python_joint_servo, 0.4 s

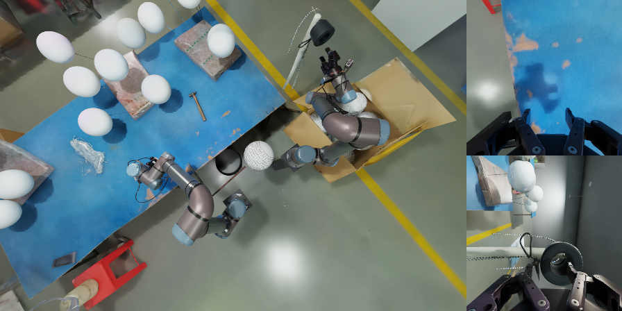R joints -135 -99 -127 45 120 91, 406 -683 498, 96 -27 -1, 1 0 100, 68. L joints 108 -68 97 -120 -90 118, 531 590 201, 0 0 -100, 99 -17 0, 66. Camera 134 157 1486, 12 -5 -99, -61 -79 -4
right.servo_j([-2.348, -1.730, -2.214, 0.791, 2.088, 1.581])
right.gripper.move(0.068)
left.servo_j([1.878, -1.193, 1.702, -2.086, -1.565, 2.063])
left.gripper.move(0.066)

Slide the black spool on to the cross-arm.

right.servo_j([-2.342, -1.636, -2.337, 0.820, 2.016, 1.582])
